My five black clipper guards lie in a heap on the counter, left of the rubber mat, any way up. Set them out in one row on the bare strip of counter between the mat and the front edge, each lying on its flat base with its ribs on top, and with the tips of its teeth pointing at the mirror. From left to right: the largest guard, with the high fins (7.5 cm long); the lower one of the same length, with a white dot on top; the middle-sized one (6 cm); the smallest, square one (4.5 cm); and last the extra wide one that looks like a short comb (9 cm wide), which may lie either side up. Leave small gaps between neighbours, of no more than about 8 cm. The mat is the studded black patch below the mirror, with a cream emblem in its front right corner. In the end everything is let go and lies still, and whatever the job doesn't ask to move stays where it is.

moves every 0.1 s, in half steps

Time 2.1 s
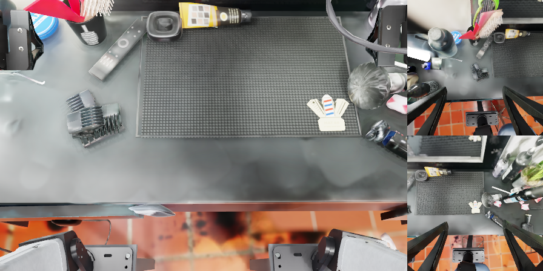C570 R573600321497588548600502502098 L437600319500588547600500500098

L504530499497500499500
L509560499493500500500
L512574497493498500500
L517570496496498501492
L516566495497498502492
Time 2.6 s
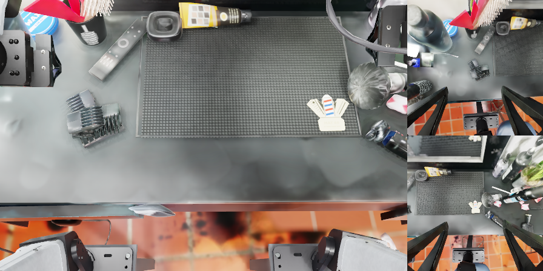C570 R573600321497588548600502502098 L439615319501591541600499499093

L514566493497498502500
L513570494495498503500
L514570496497496502500
L514568496497496502500
L514568496496496501492
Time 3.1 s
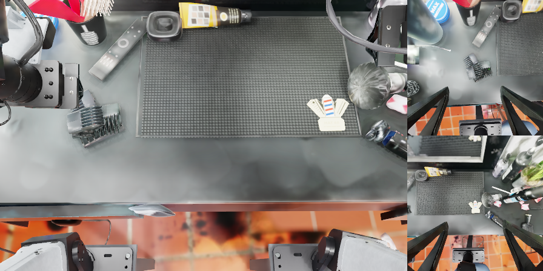C570 R573600321497588548600502502098 L442633318500594535600500499089

L512568497496496501492
L513564498496498501500
L509544499
L507538500497498502495
L507536503497498502495
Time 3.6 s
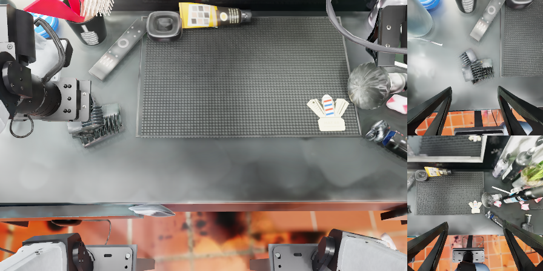C570 R573600321497588548600502502098 L444644317499595532600501500080

L508538502
L506534501
L506526501498498501500
L504520502
L505518504498498501500
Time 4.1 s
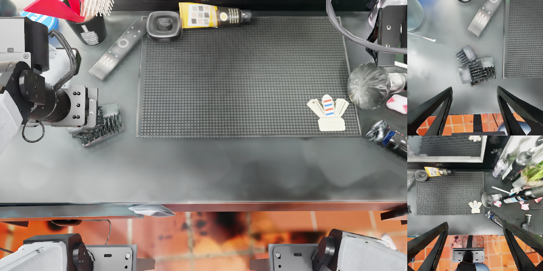C570 R573600321497588548600502502098 L444650317499595530600501500079

L505518504
L505518504
L504516502498500501500
L504510502
L502506503
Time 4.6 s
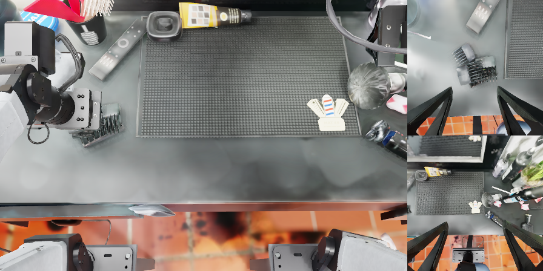C570 R573600321497588548600502502098 L445653317499596528600501500079

L502502503
L502502503
L502500503
L503500505
L502500503
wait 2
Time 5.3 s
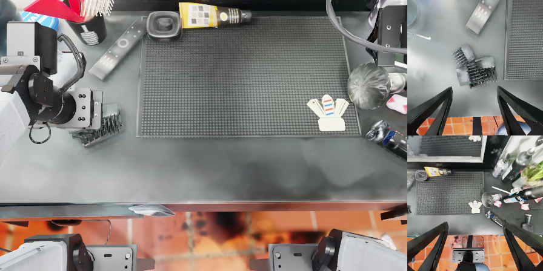C570 R573600321497588548600502502098 L445654317498596529600502500079

hold
R484510501510490508500 L498502504499514496500
R468522499517480515500 L497504507500528493500
R453526495524472522500 L498504508501542490500
R441518491529466526500 L500500512504548488500
R437516491530462528500 L504496514506554487500
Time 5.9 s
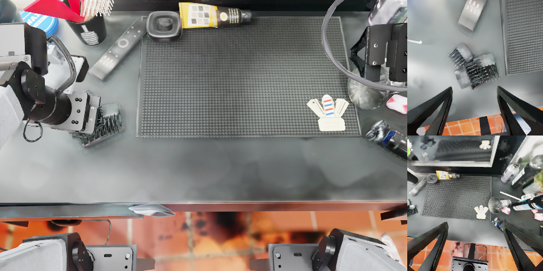C570 R568607322484581557599511512098 L444656317506596526599498484079

R435518492530460528500 L505492518507556486500
R433518493531460530495 L504488521509556485500
R432516492531460530495 L504482524511556483500
R431514490531460530495 L503478527512556485500
R431514490531460530500 L503478529513558484500
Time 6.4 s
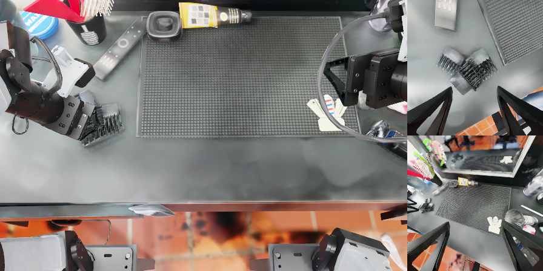C570 R559614322459564565591522535092 L444659318522596518589488455079

R433514489531460530500 L503478529513556484500
R434514486531460530500 L500478529515556483500
R435514485531460530500 L500478529515556483500
R434512483532460531500 L498480530518556484500
R436514482530460531500 L498482530518554484500
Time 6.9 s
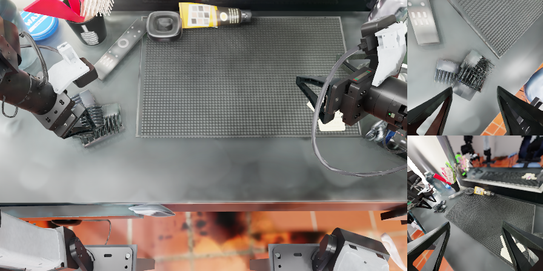C570 R549620323437541566577524559091 L443660320535593509569481430079

R434514479526460533500 L497482528517554482500
R434516476525460534495 L497482528517552482500
R432520473520458535495 L495482529518552484500
R436524472510460534500 L494482528518550484500
R445528474502464532500 L494482528516544485500
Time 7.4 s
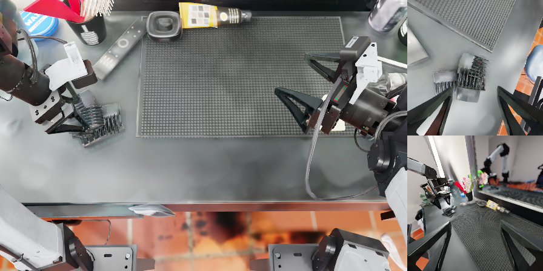C570 R539623323420514558559513579087 L443660322545589496541475412079

R453526476497470528500 L493484526517536486500
R467522476485478522500 L494484523517524489500
R472520480483482518500 L494482520513514491500
R476510485494484513500 L496482519512506492500
R474516486494482513500 L496484519509502492500
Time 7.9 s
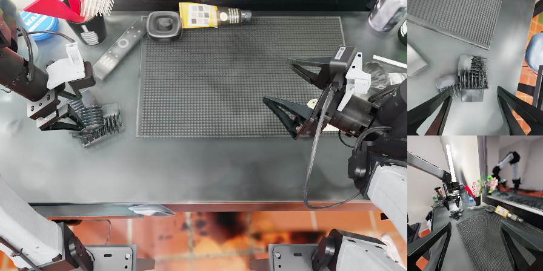C570 R534625321413503549548513586087 L442660323547588492528477407079

R477520486493484514500 L495484518509500492500
R477520486492484513500 L495484518509498492500
R478522488487484513500 L497486514507498493500
R482516490446486531500 L501490509
R487516492404488546500 L502494503
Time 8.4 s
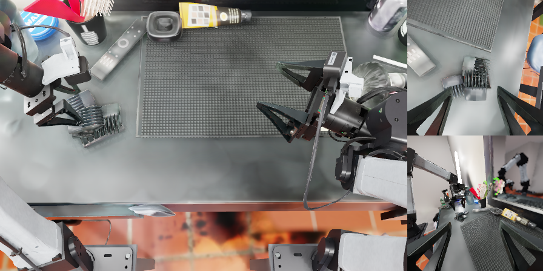C570 R531628321409496542540523589087 L442658325550587496528480406079

R492510491372490557500
R493504493361490562500
R494502494358490564500
R493498493357492567500
R494498494356492568500
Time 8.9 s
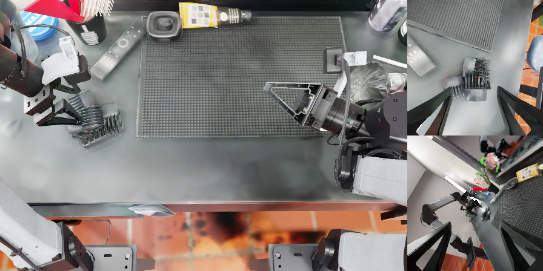C570 R531629320409496542514591540087 L442658325550586496528480406079

R494498494355492566500
R494502494393492548500
R494500494436494530500
R494496494471496514500
R494498494486496507500
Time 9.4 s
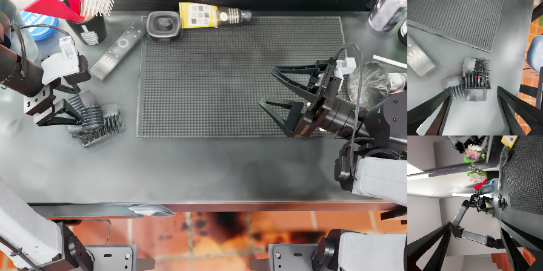C570 R530629320410495543489599489087 L442658325550586496528480406079

R494500494493496504500
R494500494
R495502496
R496502498
hold
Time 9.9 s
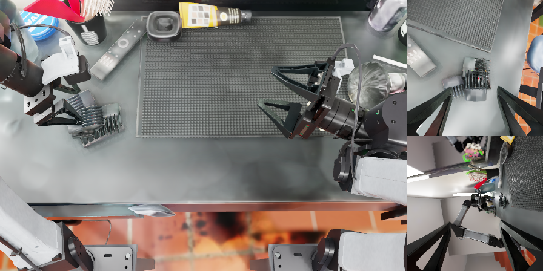C570 R530628319409495542488598486087 L442658325550586496528480406079

hold
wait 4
L509516496499502503493
L517530493498502504493
L520532490
L522534483494502502500
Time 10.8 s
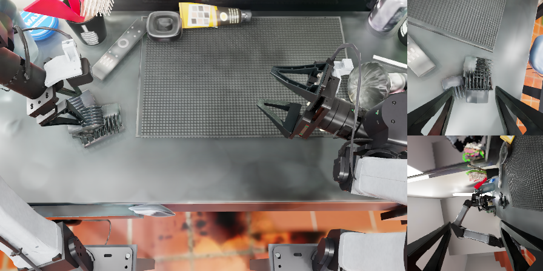C570 R530628319409495542488598486087 L442661325549587497529481406072

L525532486
L526532485
L522526486
L520524487
L520526487
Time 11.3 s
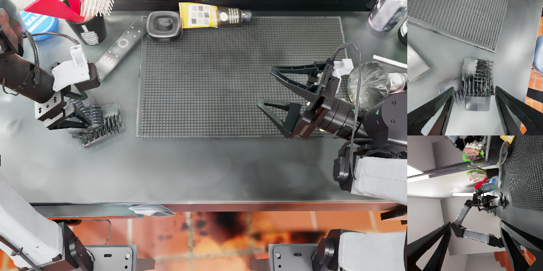C570 R530628319409495542488598486087 L444664325548587497529481406072

L522528486
L523528485
L522524486
L517518486
L516514487
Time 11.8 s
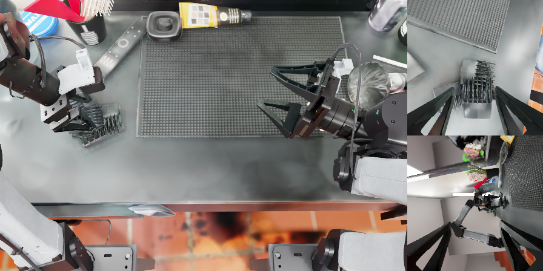C570 R530628319409495542488598486087 L445666324548588497529481406072

L514514488
L514514488
L514512488
L512508490
L507504496
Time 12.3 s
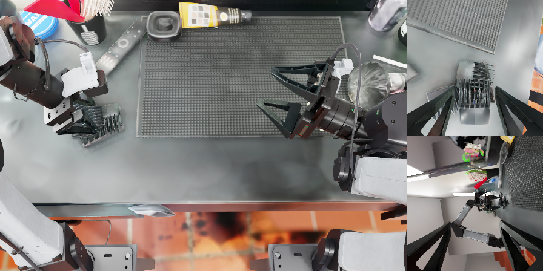C570 R530628319409495542488598486087 L447668323549587495528479406072

L503502498
hold
hold
hold
hold
L500500500500500500469
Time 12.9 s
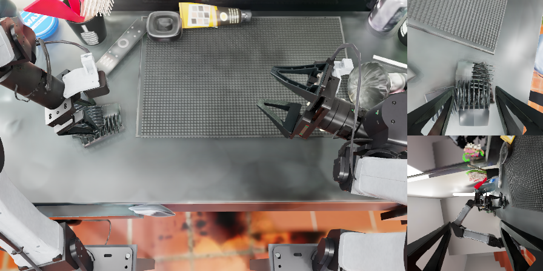C570 R530628319409495542488598486087 L447668323549587495528479406064

L500500500500500500469
L500500500500500500486
L500500500500500500491
L500500500500500500491
L500500500500500500491
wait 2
L499492503
L500484507
L498472516
L499458520
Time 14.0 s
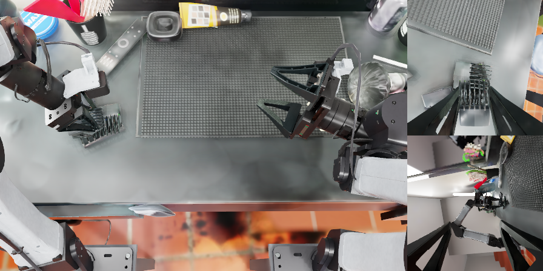C570 R530628319409495542488598486087 L448667322549587493528476407050

L495434529507500503490
L494416528508500502490
L493432526511500502490
L495452525514500503490
L496466519514500503490
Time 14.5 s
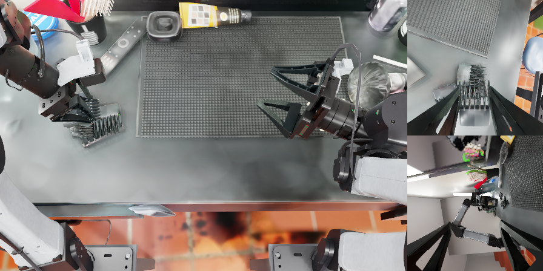C570 R530628319409495542488598486087 L447660324550586491528474407050

L495466518512500504490
L495466518512500504490
L495466518512500504490
L495472515511500502490
L498484508506500501490
L499494503
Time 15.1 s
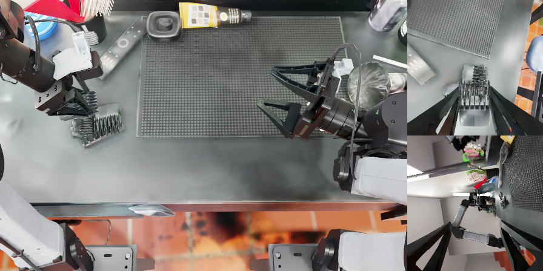C570 R530628319409495542488598486087 L447656326548587495528479406050

hold
hold
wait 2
L524492501490492492490
L548484504479484483490
L569478507474476474490
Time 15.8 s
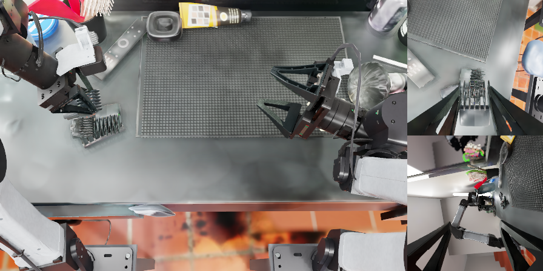C570 R530628319409495542488598486087 L451653326551586493530474408050

L576482510469472470490
L578486506462470467490
L579486508462468467490
L580484510462468467490
L580480510461468466490
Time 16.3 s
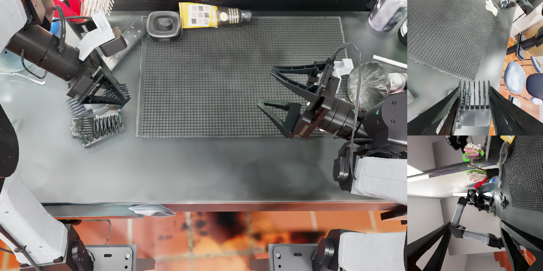C570 R530628319409495542488598486087 L466648327566574487538452421050

L581480511460468464490
L581480511458468465490
L581480511458468465490
L580478512458468465490
L579478511455466465490
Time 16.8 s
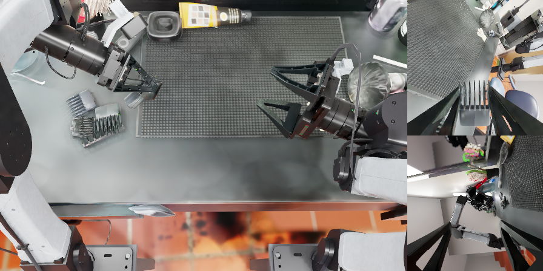C570 R530628319409495542488598486087 L481642329581557488539431439050

L577480505453468464490
L577482497448468465490
L577476493446468466490
L575468487445470464490
L574460482441470465490
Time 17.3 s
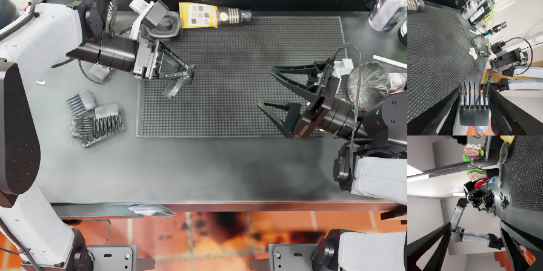C570 R530628319409495542488598486086 L497638333592538497533417454050

L571462477434472464490
L568470472420474466490
L564482470410476468490
L563492473407476470490
R495500503508506495500 L566498476403474473490
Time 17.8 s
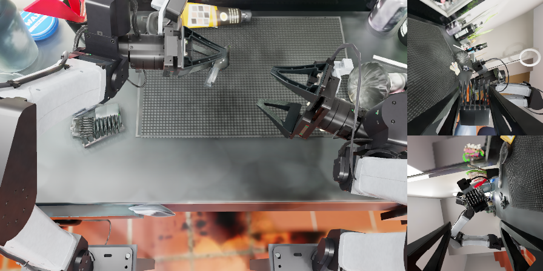C570 R529629319409495542488598485086 L513628333599513505514406468050

R491498508517510489500 L564504484405474476490
R493492507521512489500 L541522497415476486490
R485484517524512489500 L514544510433480496490
R477490523517512493500 L497550517455484501490
R474488526514512496500 L495546510472488504490
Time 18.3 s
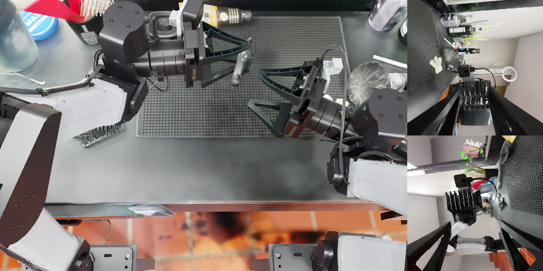C570 R524630319409497542493599491086 L520624331599505509505400500050

R490486528512512497500 L494544506482492505490
R494486530509512496500 L495542503486492504490
R493488529506510498500 L495540503489494505490
R489490527506508498500 L495534503491494504490
R490490525504508499500 L498522504495496503490
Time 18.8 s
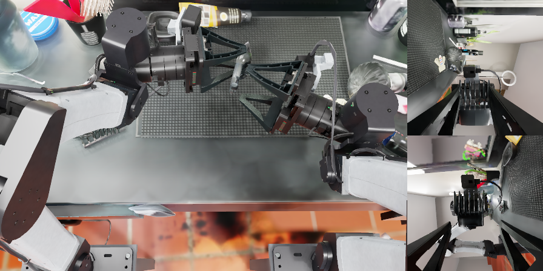C570 R521629322410497543494600494086 L520628332599508512507400507050

R490490525504508499500 L498512501
R490490525504508499500 L498504501
R492492524504508499500
R497492521504508499500
R500492519503508501500
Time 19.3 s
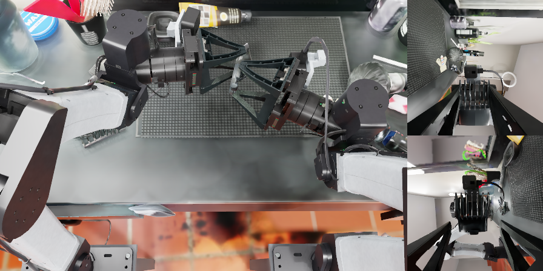C570 R519629323410497544494600494086 L520629332599508513507401508050

R504490517504508499500
R504490517504506499500
R503490515504506499500
R504490514504506499500
R502494511
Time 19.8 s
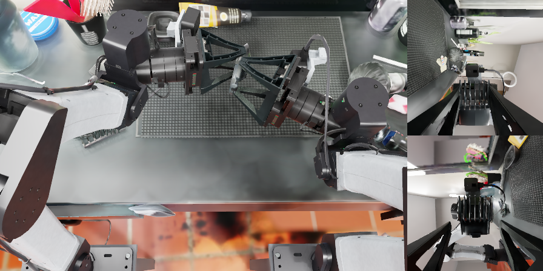C570 R519628325411497546494600496086 L520629332599508513507401508050

R502496506
R501496504
hold
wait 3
R497500502
R494500506
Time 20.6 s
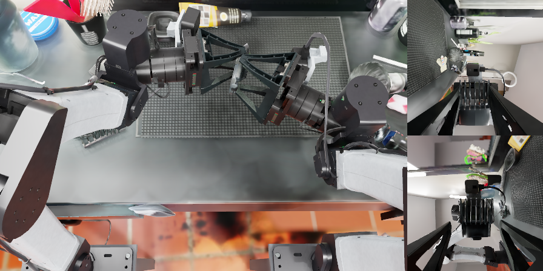C570 R519628325412497547494600496086 L520629332599508513507401508050

R496502505
R498504504
R499506503
R499504503
R499504503
R501504502
R501504502
